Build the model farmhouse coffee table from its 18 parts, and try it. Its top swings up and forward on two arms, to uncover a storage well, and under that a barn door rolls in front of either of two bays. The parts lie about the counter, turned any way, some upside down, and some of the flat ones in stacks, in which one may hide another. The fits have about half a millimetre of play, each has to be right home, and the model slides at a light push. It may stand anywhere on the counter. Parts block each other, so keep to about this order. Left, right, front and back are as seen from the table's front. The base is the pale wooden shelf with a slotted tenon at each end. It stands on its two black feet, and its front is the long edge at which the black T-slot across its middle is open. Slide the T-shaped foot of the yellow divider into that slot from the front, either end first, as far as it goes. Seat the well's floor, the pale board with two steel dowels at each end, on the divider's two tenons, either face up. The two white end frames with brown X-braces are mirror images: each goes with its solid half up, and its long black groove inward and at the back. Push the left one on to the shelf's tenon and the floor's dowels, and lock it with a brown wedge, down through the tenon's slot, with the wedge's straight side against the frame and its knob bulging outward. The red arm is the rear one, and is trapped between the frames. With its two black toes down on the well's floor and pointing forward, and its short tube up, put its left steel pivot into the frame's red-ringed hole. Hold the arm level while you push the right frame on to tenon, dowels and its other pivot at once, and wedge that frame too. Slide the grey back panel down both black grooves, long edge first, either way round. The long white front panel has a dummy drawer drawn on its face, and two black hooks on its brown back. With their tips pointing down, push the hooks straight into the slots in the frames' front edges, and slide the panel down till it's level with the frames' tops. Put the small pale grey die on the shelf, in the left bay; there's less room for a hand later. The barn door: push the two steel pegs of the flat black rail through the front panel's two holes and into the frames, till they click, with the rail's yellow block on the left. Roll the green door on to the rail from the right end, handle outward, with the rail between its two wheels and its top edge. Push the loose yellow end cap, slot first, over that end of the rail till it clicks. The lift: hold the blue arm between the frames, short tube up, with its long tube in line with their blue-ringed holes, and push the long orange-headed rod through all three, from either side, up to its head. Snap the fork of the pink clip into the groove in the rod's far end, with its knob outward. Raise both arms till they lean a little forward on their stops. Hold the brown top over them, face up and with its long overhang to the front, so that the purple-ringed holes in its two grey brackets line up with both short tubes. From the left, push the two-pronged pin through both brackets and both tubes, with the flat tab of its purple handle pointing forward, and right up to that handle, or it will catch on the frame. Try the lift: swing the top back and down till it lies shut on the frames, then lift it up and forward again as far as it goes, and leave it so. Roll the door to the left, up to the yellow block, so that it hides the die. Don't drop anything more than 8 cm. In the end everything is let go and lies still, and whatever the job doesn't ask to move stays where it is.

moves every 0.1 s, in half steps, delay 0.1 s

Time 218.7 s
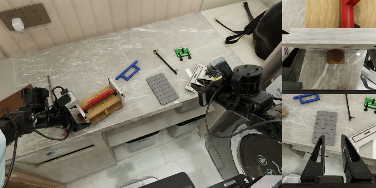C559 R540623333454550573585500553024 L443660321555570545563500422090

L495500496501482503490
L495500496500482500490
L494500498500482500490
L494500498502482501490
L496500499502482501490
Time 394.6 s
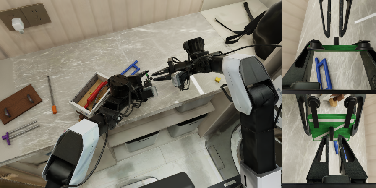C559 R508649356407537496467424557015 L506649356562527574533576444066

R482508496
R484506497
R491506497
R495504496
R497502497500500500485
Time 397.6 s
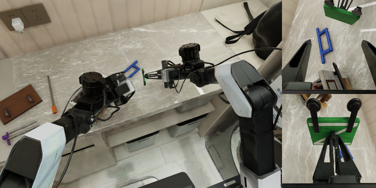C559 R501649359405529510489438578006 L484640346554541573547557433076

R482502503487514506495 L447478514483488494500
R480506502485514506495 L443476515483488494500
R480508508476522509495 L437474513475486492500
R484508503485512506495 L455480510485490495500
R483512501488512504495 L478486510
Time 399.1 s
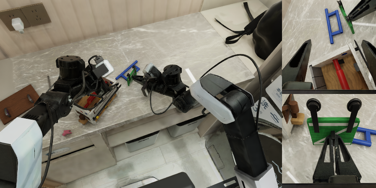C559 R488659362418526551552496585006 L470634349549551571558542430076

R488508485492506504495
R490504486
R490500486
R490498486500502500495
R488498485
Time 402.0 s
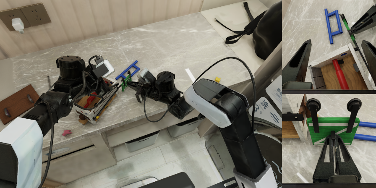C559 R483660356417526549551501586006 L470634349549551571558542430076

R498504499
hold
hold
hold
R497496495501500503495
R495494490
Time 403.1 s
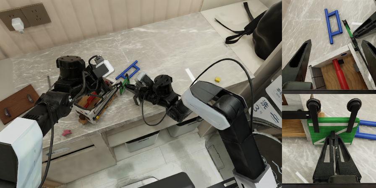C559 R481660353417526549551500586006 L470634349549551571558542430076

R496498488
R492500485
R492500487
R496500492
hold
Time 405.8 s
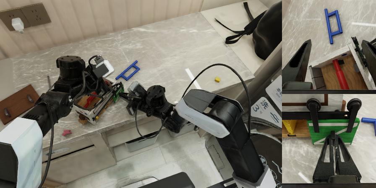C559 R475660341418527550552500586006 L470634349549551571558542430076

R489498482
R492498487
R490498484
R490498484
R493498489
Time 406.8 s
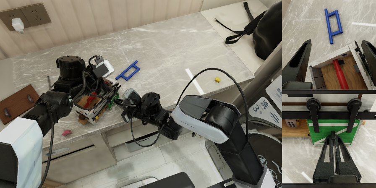C559 R471660335417527549551500586006 L470634349549551571558542430076

hold
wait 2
R500500500500500500514
R502502501501500498509
R502502501501500498505
hold
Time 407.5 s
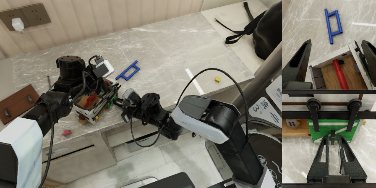C559 R471660335417527549551500586015 L470634349549551571558542430076

hold
hold
R521492488
R542484476
R547482478497512501500
R543488485496526501500
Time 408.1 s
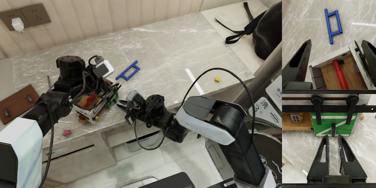C559 R477658333419527552554500584015 L470634349549551571558542430076

R547496492494532500521
R552496496492532497521
R564496511494532498511
R568496516494530498500
R556502514494524498500
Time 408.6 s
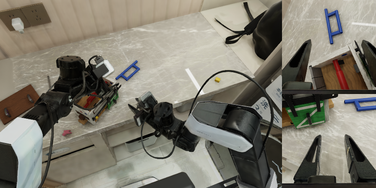C559 R491657333438531572576504564035 L470634349549551571558542430076

R560502517496522499500
R567506520494524498500
R572504524494526498500
R572500526496524499500
R574504524496524499500
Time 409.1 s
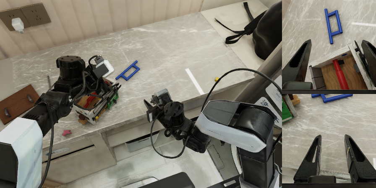C559 R507657338454535582588505547035 L470634349549551571558542430076

R576506525495526496500
R573504526494524498500
R573502526496524499500
R575504527496524499500
R573506526494522498500
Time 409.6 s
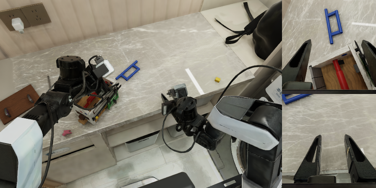C559 R525658344472538588596506528035 L470634349549551571558542430076

R575504527494524498500
R575502527496524499500
R573504528496524499500
R575504529496524499500
R573502528496524499500
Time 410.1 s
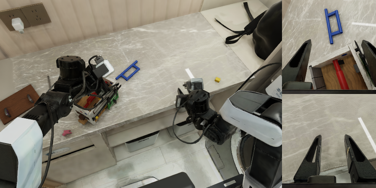C559 R543659351490542590600505508035 L470634349549551571558542430076

R572500530496524499500
R572502530496526499500
R575502529496526499500
R573504528494528498500
R573504528494530498500
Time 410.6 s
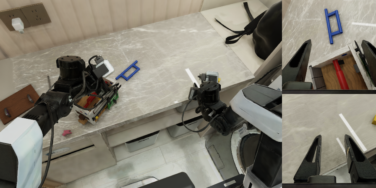C559 R561660357511546588599504486035 L470634349549551571558542430076

R561504526496524499500
R554504522496524499500
R547504518496524499500
R537504516496518499500
R529504514496514499500
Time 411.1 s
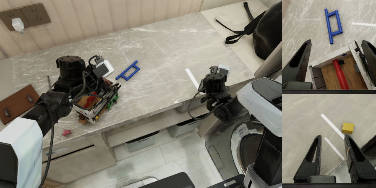C559 R573660362529548583594502466035 L470634349549551571558542430076

R520504509496510499500
R516504508497512501500
R519504506497514501500
R518504508496514499500
R516502508496514499500
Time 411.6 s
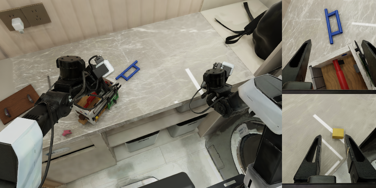C559 R578660363538550578590501456035 L470634349549551571558542430076

R515502507496514499500
R515502505498512499500
R509504505
R506504502
R504504501
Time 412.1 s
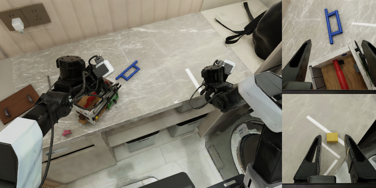C559 R580660364543550575586501450035 L470634349549551571558542430076

R504504501
R504504501
R504504501
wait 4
R502514507498498499500
R506528515
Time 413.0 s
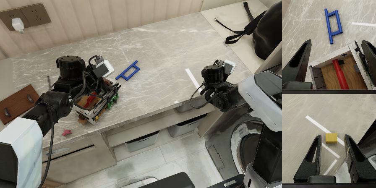C559 R580661365544551574586500449035 L470634349549551571558542430076

R509532518
R507528517
R506518515
R504514512
R502506507
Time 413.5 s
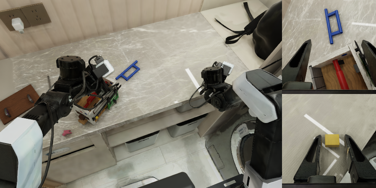C559 R582668368544551574586500449035 L470634349549551571558542430076

hold
R497500501502498501466
R499500502502498501466
R500500500500498500480
R500500500501498498482
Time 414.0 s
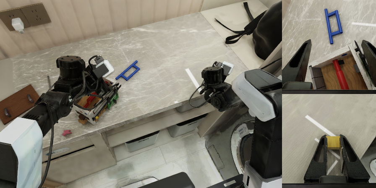C559 R582668369543551575586501450019 L470634349549551571558542430076

R500500500501500498482
R500500500500500500482
R498492499
R499484497
R499468497
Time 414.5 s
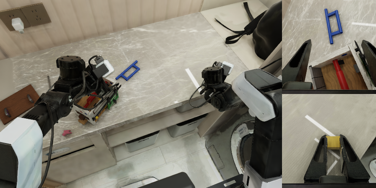C559 R582668368543551574587499450019 L470634349549551571558542430076

R497452501
R497442503
R497444503
R499464502
R499482502
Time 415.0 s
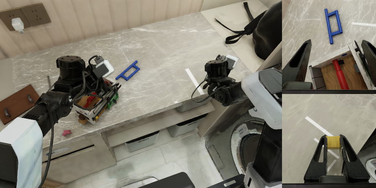C559 R582657369543551575587500450019 L470634349549551571558542430076

R500496500
hold
hold
R499500504500484500490
R498504506500466500490
R503506503502464501490
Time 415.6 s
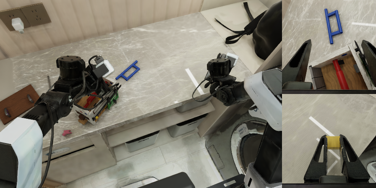C559 R581658370533552579592500462019 L470634349549551571558542430076

R505502504502464501490
R504504506502464501490
R506506506502466501490
R504508506502464501490
R504508506502464501490
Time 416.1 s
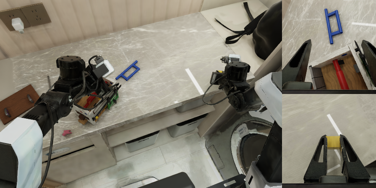C559 R580659372503551586600501496019 L470634349549551571558542430076

R505508504500464500490
R504508506500464500490
R504506506502466501490
R505508504500466500490
R506512500500480500490
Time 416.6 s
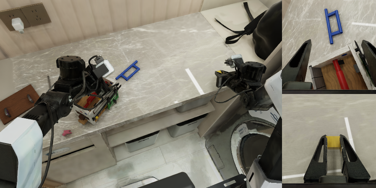C559 R580661372473550582595501531019 L470634349549551571558542430076

R508514503
R500516500501496498490
R499516497
R501516498
R500512500
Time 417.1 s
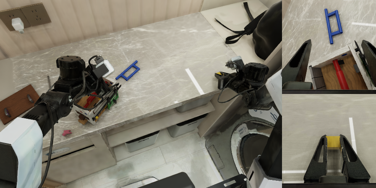C559 R581664373471550581594500533019 L470634349549551571558542430076

R498506499
hold
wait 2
R498502499502498501490
R498508499
R501514498
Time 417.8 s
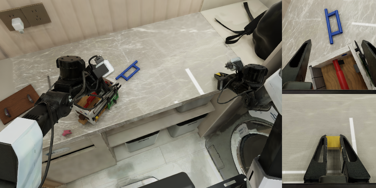C559 R581665373470550582594500534019 L470634349549551571558542430076

R501516498
R500510500
hold
hold
hold
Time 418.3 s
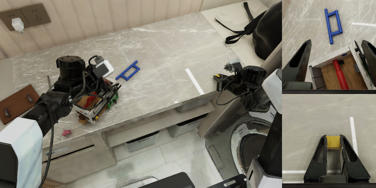C559 R581667373470550581594501534019 L470634349549551571558542430076

hold
R500500500500500500514
R498502499500502500512
R498502499500502500509
hold
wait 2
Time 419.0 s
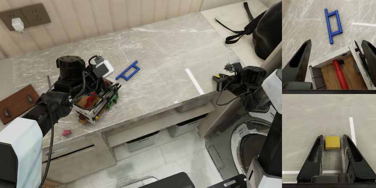C559 R581668373471550582594500534030 L470634349549551571558542430076

R504478487 L485478468499496496525
R511456474 L473456434499494491525
R511456478499508502500 L467448422499494489513
R509472490497516501500 L466446432502492488500
R503492492493518502500 L466466438499492491500
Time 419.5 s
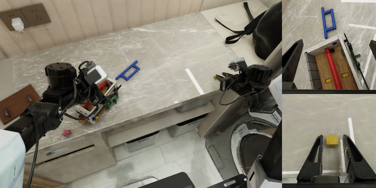C559 R583661369475550583596501528030 L466627337550548572563537432101

R496494494492520504500 L464480438497492491500
R497492497495522503500 L461484434497492489500
R496492499495520503500 L460486436497492491500
R496496499493522502500 L457490439497492489500
R496496499493524502500 L455502439498490487500
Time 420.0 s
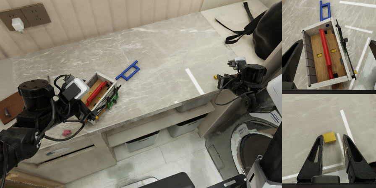C559 R583661368492556583600505507030 L458624322551546573570528434101

R494492500495520503500 L452512442496488486500
R493492502495520503500 L455528451496490486500
R495494503495524503500 L454544462497488484500
R493494502495522503500 L454552466494488485500
R493496502494520504500 L462564481494490487500
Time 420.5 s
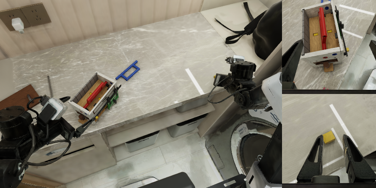C559 R583661368508560580599507485030 L448631310550541576578517440101

R495496503494522504500 L469568498494490487500
R495498503493522502500 L472580503492490487500
R492498504493522502500 L477582513491490489500
R492496504495522503500 L483574520493492489500
R492498504495520503500 L489566522494494492500
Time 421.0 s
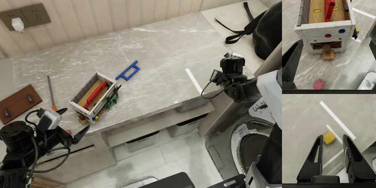C559 R582660369523564573593508464030 L442647313549538579584506445101

R495500503496512501500 L491546514496496494500
R495498503496512501500 L494534513497496495500
R497500501495518503500 L493530515499496496500
R495498503495516503500 L492526516
R495500503496514501500 L494528513497496497500
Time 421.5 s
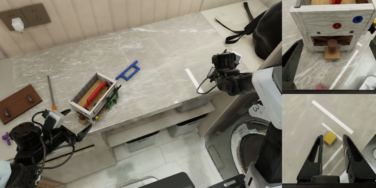C559 R582661369532567567586508450030 L442655316548537579585502447101

R495498503497508501500 L495516509
R495500503493516502500 L496504505
R495500503491530503500 L497500503
R490498505491534503500 L497498503
R489498507491532503500 L497498503
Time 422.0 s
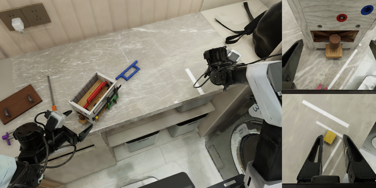C559 R581661369543572555573507432030 L441657317548538579585501448101

R491498508491532503500
R491498508491534503500
R492496506491534503500
R492496506491534503500
R492498506489534503500
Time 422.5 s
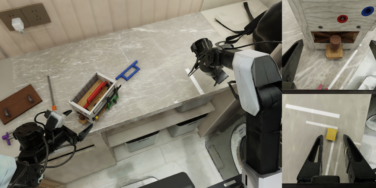C559 R580661369554577532548503412030 L441657317548537580586501448101

R492500506488534504500
R494500506494518504500
R496498505
R500496500
R501496498
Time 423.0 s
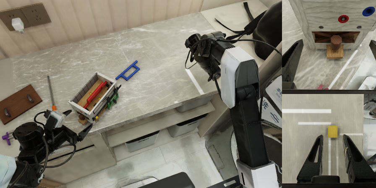C559 R579661370557580521535499406030 L441657317548537580586501448101

R501496498
R501496498
R501496498
R501496498
R501496498
R501496498
R502496501
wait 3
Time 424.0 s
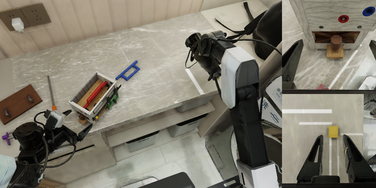C559 R579660370557580521535500406030 L441657317548537580586501448101

hold
hold
hold
R508512501
R516526503
R518534502
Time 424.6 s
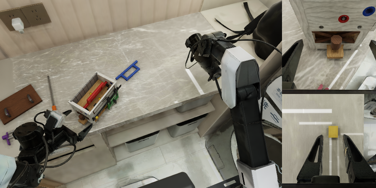C559 R579663370557580521535500406030 L441657317548537580586501448101

R516532501
R512522502501502498500
R510516501
R506510502
R504504501
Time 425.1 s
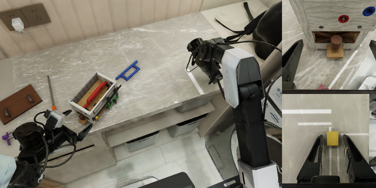C559 R582668370557580520534500406030 L441657317548537580586501448101

R503502503500500500470
R504500501500500500470
R504500501500500500485
R502500501500500500486
R502500501500502500486
hold
